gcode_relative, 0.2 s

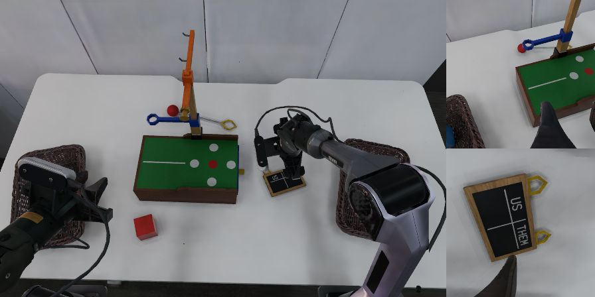R 391 -204 98, 25 -12 -96, 96 15 24, 96. L 220 233 318, 79 -26 -55, -32 -95 -1, 35. Camera -20 -15 884, 48 -1 -88, -1 -100 1

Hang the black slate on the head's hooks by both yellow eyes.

T1 G91 G1 X-20.0 Y0.9 Z-5.6 A-1.4 B5.4 C3.5 S97.4
T2 G91 G1 X-0.2 Y-0.2 Z0.7 A-0.1 B-0.1 C0.0 S36.0
